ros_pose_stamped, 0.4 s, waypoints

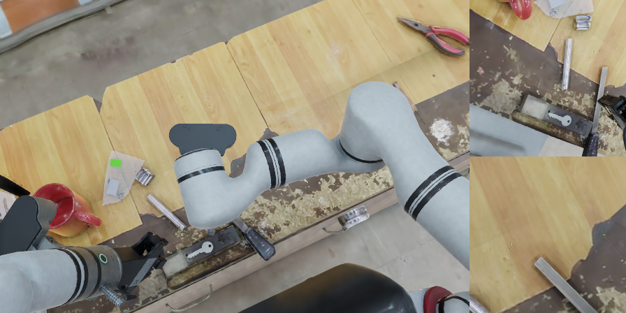R 302 2 61, 11 -6 -99, -42 -91 1, 28. L 233 121 219, 0 -35 -94, 44 -84 32, 0. Camera 135 44 911, 27 -13 -95, -43 -90 0
right_pose: {position: {x: 0.3024, y: 0.0016, z: 0.0614}, orientation: {x: 0.975, y: -0.213, z: 0.059, w: 0.016}}
right_gripper: {position: 0.0283}
left_pose: {position: {x: 0.2334, y: 0.1205, z: 0.2193}, orientation: {x: 0.959, y: 0.220, z: -0.041, w: 0.174}}
left_gripper: {position: 0.0000}

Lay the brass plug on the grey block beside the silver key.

right_pose: {position: {x: 0.2642, y: 0.0014, z: 0.0581}, orientation: {x: 0.976, y: -0.216, z: 0.017, w: 0.006}}
right_gripper: {position: 0.0000}
left_pose: {position: {x: 0.2334, y: 0.1205, z: 0.2193}, orientation: {x: 0.959, y: 0.220, z: -0.042, w: 0.174}}
